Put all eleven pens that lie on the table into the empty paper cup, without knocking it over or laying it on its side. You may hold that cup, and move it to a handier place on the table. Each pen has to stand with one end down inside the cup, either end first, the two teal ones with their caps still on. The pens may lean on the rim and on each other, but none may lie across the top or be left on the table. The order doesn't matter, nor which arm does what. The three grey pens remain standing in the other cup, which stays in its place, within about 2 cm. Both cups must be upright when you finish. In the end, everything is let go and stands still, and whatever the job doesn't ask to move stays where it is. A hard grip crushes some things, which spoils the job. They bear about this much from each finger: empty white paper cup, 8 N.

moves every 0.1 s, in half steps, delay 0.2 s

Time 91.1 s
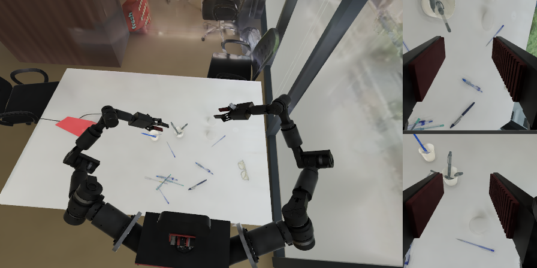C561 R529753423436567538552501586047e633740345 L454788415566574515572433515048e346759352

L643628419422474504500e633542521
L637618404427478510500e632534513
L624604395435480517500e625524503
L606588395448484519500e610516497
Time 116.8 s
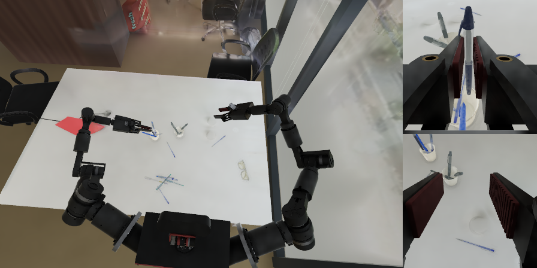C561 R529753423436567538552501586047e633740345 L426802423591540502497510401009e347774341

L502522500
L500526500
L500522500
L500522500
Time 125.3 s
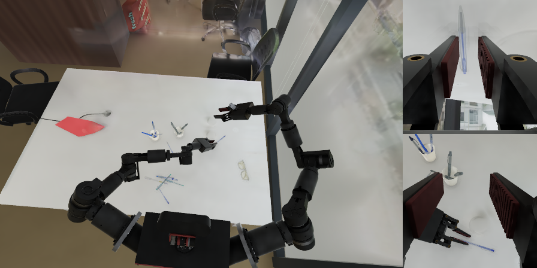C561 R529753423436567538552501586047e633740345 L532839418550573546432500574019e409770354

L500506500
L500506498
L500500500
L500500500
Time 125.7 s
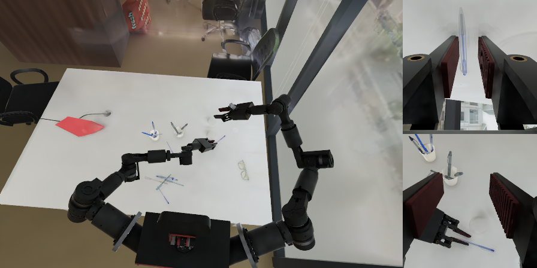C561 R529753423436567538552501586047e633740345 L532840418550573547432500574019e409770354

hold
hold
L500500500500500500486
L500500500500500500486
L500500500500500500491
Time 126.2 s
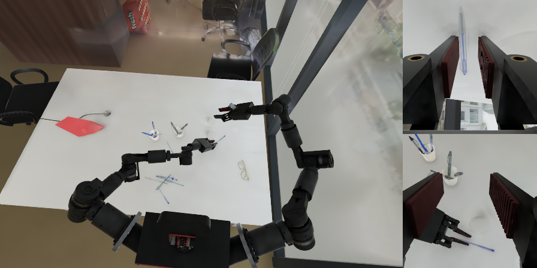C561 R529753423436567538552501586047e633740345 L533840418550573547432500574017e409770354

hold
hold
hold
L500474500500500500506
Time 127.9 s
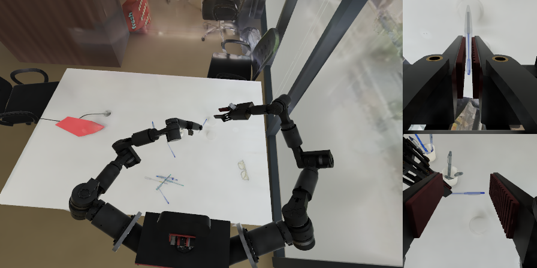C561 R529753423436567538552501586047e633740345 L505791421539583540409528529006e402753367

L471440507489484493500
L494480503
hold
hold
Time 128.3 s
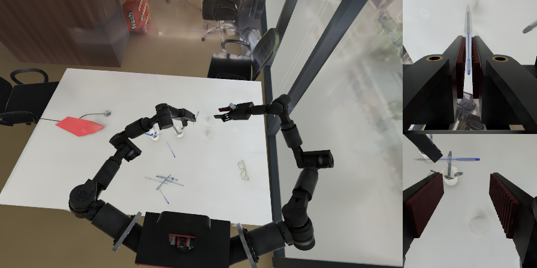C561 R529753423436567538552501586047e633740345 L497774424538585537407536512006e401745371

hold
L492504503496496498500e496502500
L473510511487484491500e484508500
L446516520474468485500e466516499
L418522528462456478500e451522497
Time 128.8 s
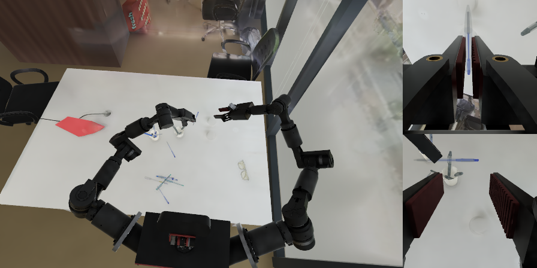C561 R529753423436567538552501586047e633740345 L496775423538585536408537508006e400745371

L399524532453444473500e437528494
L380526530447434469500e425532490
L370524527442430466500e416534484
L362518526440428462500e413534479
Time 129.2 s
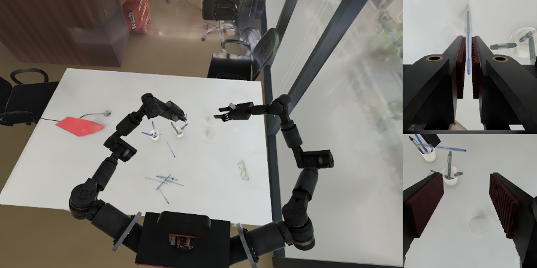C561 R529753423436567538552501586047e633740345 L479779428543587524421549462006e390750370

L359512520440428462500e413530475
L361504514440430464500e415524471
L366494510444436465500e421520470
L376486507450442467500e426516469
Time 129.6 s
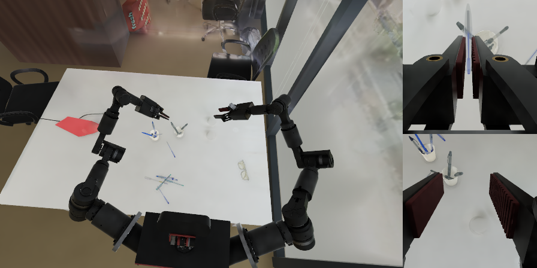C561 R529753423436567538552501586047e633740345 L451782433557581511470534411006e373757365

L390482505457450470500e437512470
L408482501465460473500e449508473
L432484501476472480500e462506480
L460490500487484489500e477502488
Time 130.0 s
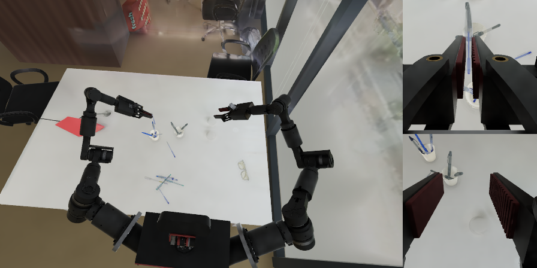C561 R529753423436567538552501586047e633740345 L427780435571570510514500401006e359760360

L484496500494494497500e491500495
hold
hold
hold
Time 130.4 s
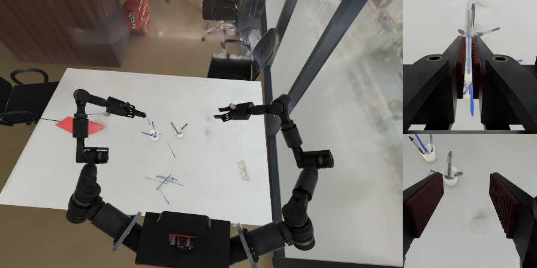C561 R529753423436567538552501586047e633740345 L419778435575566511524489403006e354761357

hold
L502512502
L502524504
L502526504
L502530502
L502530502502500498500
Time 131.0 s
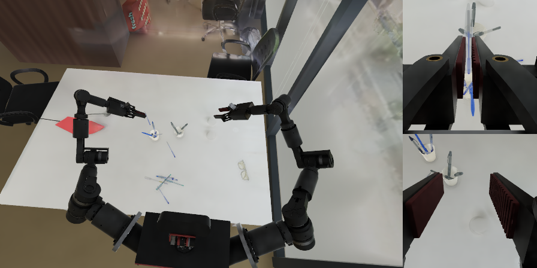C561 R529753423436567538552501586047e633740345 L419780435575566511524489404006e354762356

L502528502
L500528500
L500530500
L500530498
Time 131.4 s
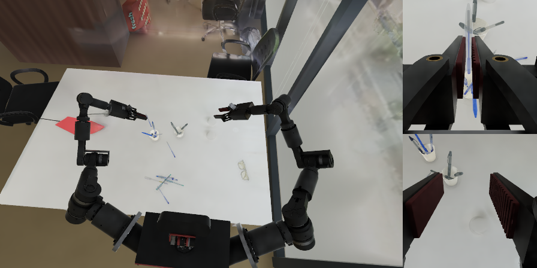C561 R529753423436567538552501586047e633740345 L420786435575565511524489403006e354765354

L500530498
L500522500
L500522500
L500526500
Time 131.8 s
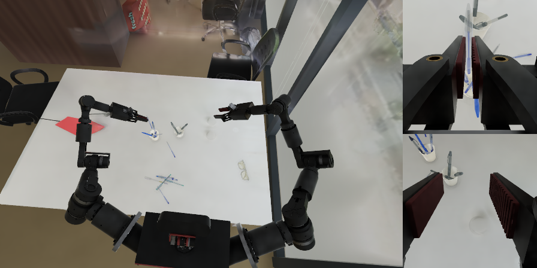C561 R529753423436567538552501586047e633740345 L420792435575565511524489403006e354767353

L500530500
L500530500
L500522500
L500522500
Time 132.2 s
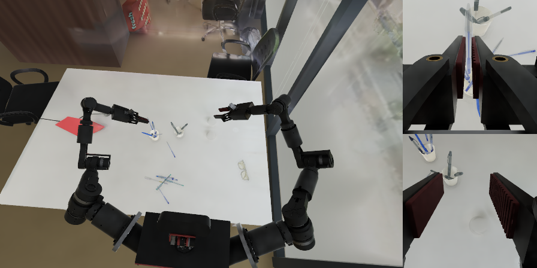C561 R529753423436567538552501586047e633740345 L420797435575565511524489403006e354769351

L500526500
L500524500
L500524500
L500528500
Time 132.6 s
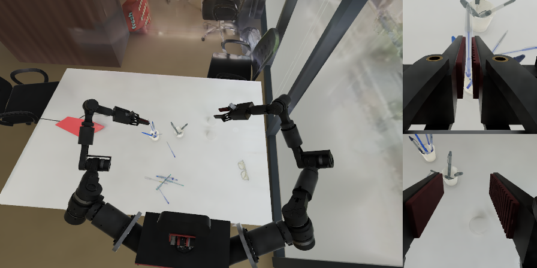C561 R529753423436567538552501586047e633740345 L420802435575565511524489403006e355771350

L500524498
L500524498
L498526500
L500522500
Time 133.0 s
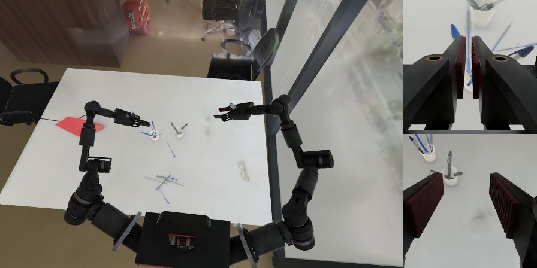C561 R529753423436567538552501586047e633740345 L420807435575565511524489403006e355772349

L500524500
L500528500
L500524500
L500512500
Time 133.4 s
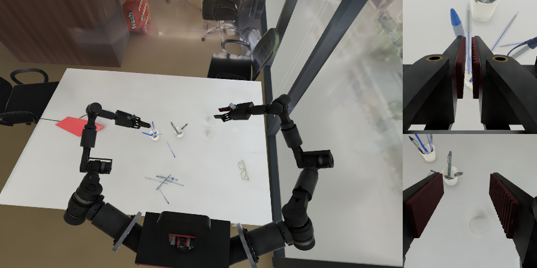C561 R529753423436567538552501586047e633740345 L420812436575565511524489403006e356774348

L500506500
L500504500500500500516
L500502500500500500516
L498500500500500500512
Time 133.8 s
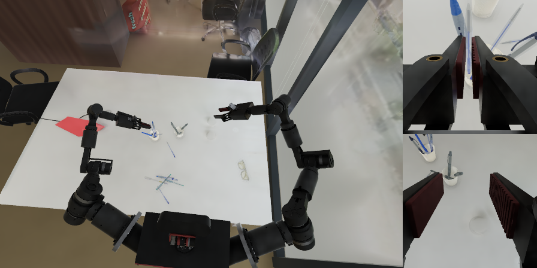C561 R529753423436567538552501586047e633740345 L420814436575565511524489403007e356774347

hold
hold
hold
hold
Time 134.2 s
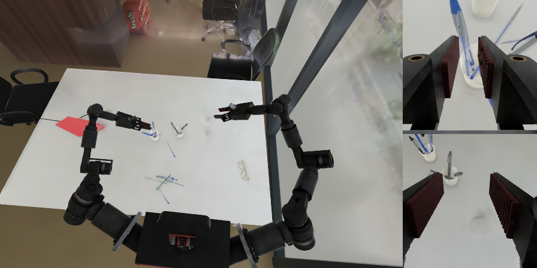C561 R529753423436567538552501586047e633740345 L420815436575565511524489403019e356774347

L496482500
L490464501
L482446502
L476432502
L481426490504500504530
L488426477509500505530
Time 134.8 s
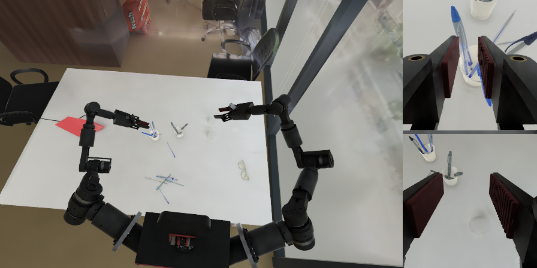C561 R529753423436567538552501586047e633740345 L417808435575565510524488404019e354772348

L489428471509500505521
L489428471509500505505
L489428471511500505500
L489428471511500505500
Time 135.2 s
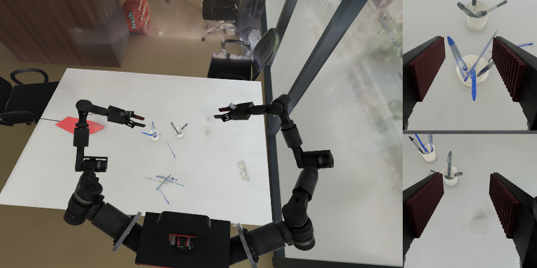C561 R529753423436567538552501586047e633740345 L415792431573567514524494403048e350770348

L492458485506502503500
L498486496
hold
hold
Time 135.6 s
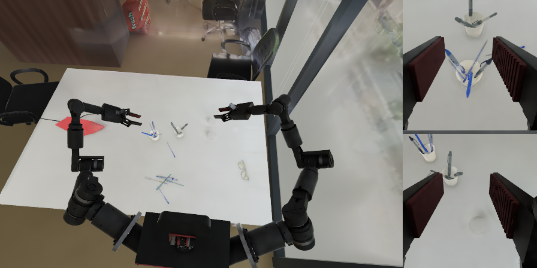C561 R529753423436567538552501586047e633740345 L413780426572568518524500403048e347768348

hold
L521462488497506514500
L540422474495514527500
L548400473499520530500
L550396475499520530500
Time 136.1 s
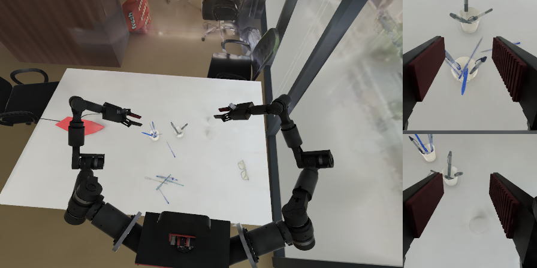C561 R529753423436567538552501586047e633740345 L415776424567573513521498402048e349763352

L538430480499522530500
L527462487501522528500
L516482494502512516500
L508492499
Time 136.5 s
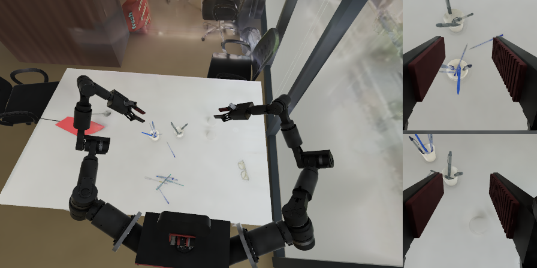C561 R529753423436567538552501586047e633740345 L424760419550586503507500400048e359744367

hold
hold
L502512500498500504500e506502501
L510546501499506514500e522510504
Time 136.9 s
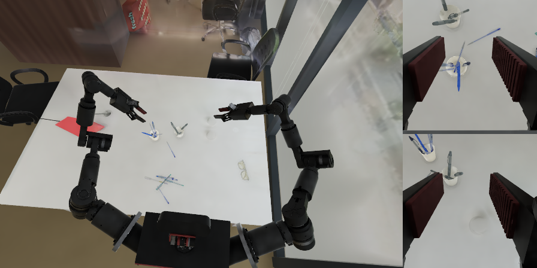C561 R529753423436567538552501586047e633740345 L425759418546589502503501400048e363740370

L522586500501512528500e545524505
L531622493502518542500e569536505
L541644484505528552500e589546501
L546648475508536557500e604554493
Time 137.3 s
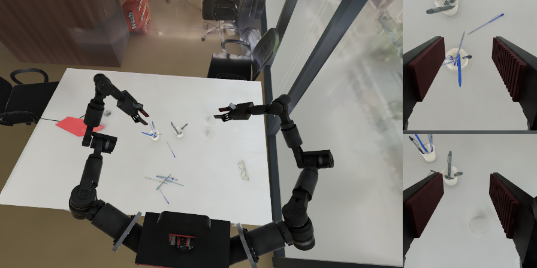C561 R529753423436567538552501586047e633740345 L427771419533594501497502400048e370743370

L551642469512544561500e617560482
L562624461518550560500e622564469
L578600456522554558500e624562455
L591572450525558552500e621558443
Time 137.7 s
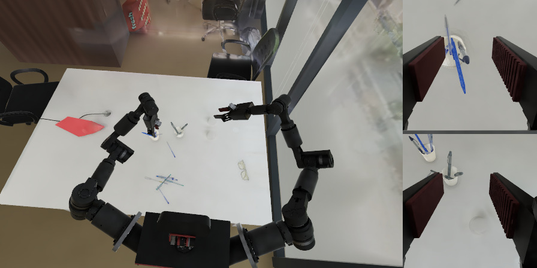C561 R529753423436567538552501586047e633740345 L436801414491599506469503405048e391753368

L605546445529560545500e614554434
L614524440528558537500e603546429
L614506436527552529500e589536431
L602494439524542520500e570528439
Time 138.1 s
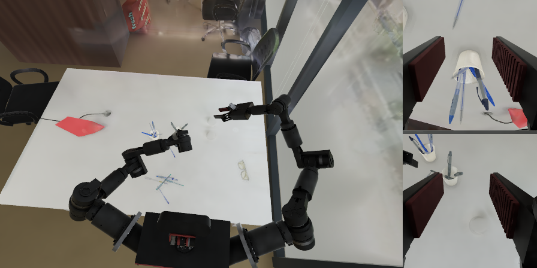C561 R529753423436567538552501586047e633740345 L454814405464586535432501427048e414765357

L581492447517532512500e551518451
L549492467511520507500e529510469
L521498486504508504500e513504487
L506500495
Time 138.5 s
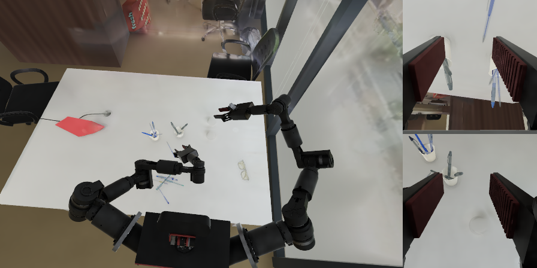C561 R529753423436567538552501586047e633740345 L473813394466574558414500450048e428770345

hold
hold
hold
L483530508e476516500
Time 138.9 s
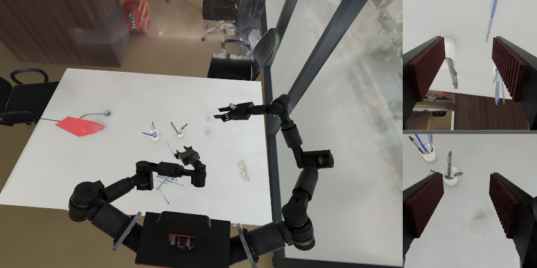C561 R529754423436567538552501586047e633740345 L475813393466573559413500451048e428772344

L444594522e427548495
L410642521e392570485
L417622511e406556482
L454558503e453526491
L488514499
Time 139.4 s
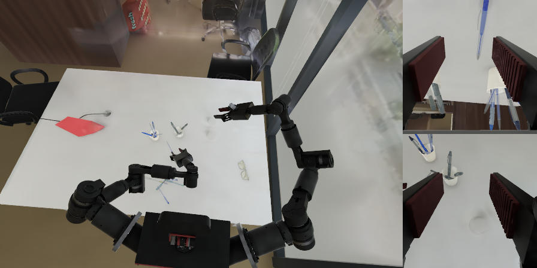C561 R529754423436567538552501586047e633740345 L463833396466573559413499451048e416779343

hold
hold
hold
L502500500500500500474
L504502500500500500474
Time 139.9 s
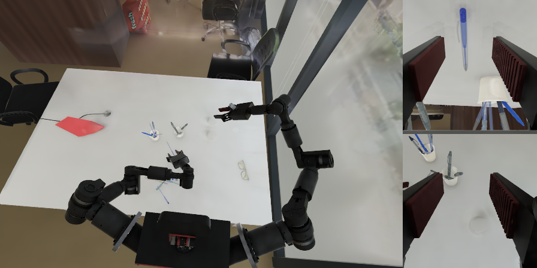C561 R529754423436567538552501586047e633740345 L458837397465573559413498451048e411782341

L504504500500500498482
L504504500
Le501488514
L502502500e502486516
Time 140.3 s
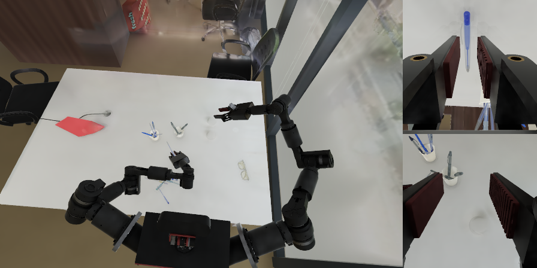C561 R529754423436567538552501586047e633740345 L460837396466573559413499451018e411782342

L504502502
L504502502
L504502500
L502504500
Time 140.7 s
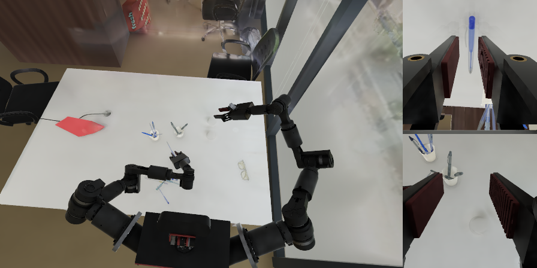C561 R529754423436567538552501586047e633740345 L461838396467573560413500451019e411781343

L500506500
L500506500e499490512
L500504500e499488514
L498502502
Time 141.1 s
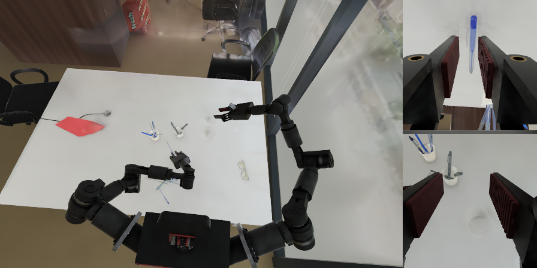C561 R529754423436567538552501586047e633740345 L461839396467573559413500451019e411780343

L498504502
L500506500
L500506500
L502504498
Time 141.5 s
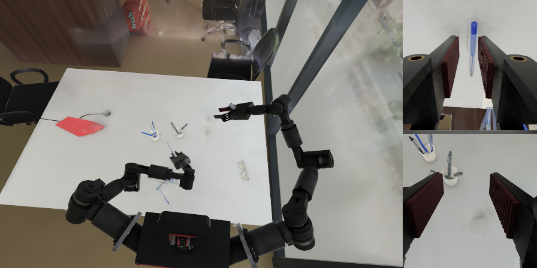C561 R529754423436567538552501586047e633740345 L461839396467573560413500451019e412779344

L500504500e501490510
L500504500e499488512
L500500500
L500500500
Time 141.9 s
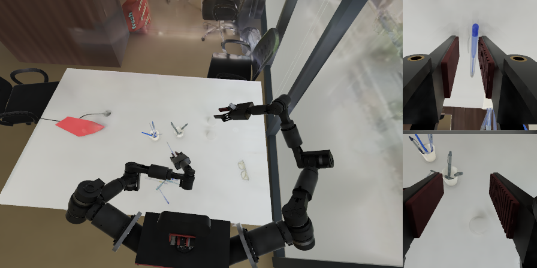C561 R529754423436567538552501586047e633740345 L462840396467573560413501451020e412778345

hold
hold
L500500500500500500485
L500500500500500500485
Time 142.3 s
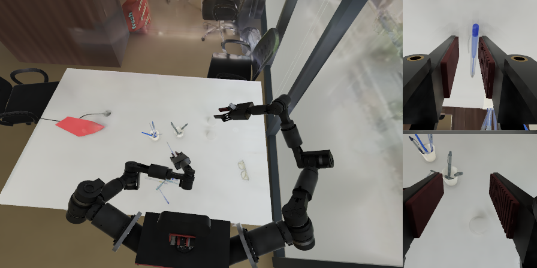C561 R529754423436567538552501586047e633740345 L462840396467573560413500451020e412778346

L500502500500500500491
hold
hold
hold
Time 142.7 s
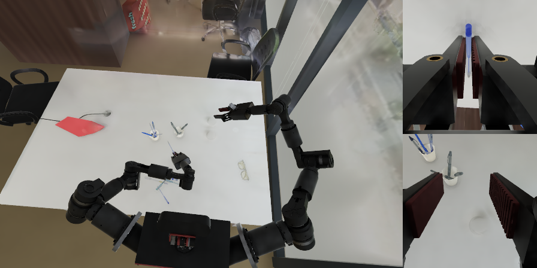C561 R529754423436567538552501586047e633740345 L462840397467573560413501451005e412778346

L500474500500500500506
L500448500
L484424516497488490500
L467410535494478481500
L460406544494474477500
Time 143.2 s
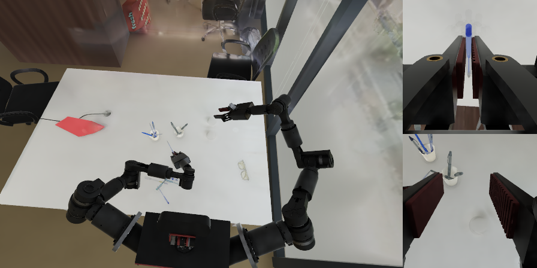C561 R529754423436567538552501586047e633740345 L461834396467574558414501450005e411776348

L460404542494474477500
L478444524497484486500
L497482508
hold
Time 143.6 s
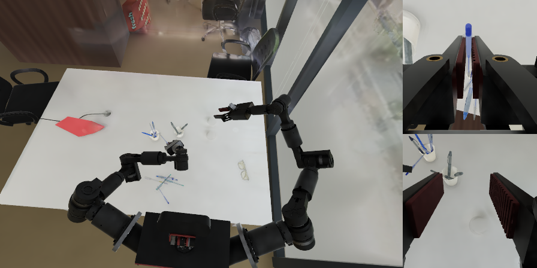C561 R529754423436567538552501586047e633740345 L453815405469581550424511435006e407771355

hold
hold
hold
L500454500497490488500
